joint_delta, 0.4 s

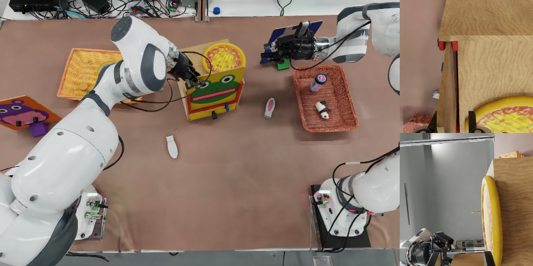R joints 19 21 -18 -125 95 84 -54, 515 -228 290, -4 100 0, -1 0 -100, 44. L joints 41 -40 -82 -125 -74 129 -107, 385 31 313, 16 -48 -86, 96 27 3, 26. Camera -98 23 1034, 35 0 -94, -1 -100 -1

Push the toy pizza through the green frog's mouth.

R521564533529553529457501 L497513501504499491501504
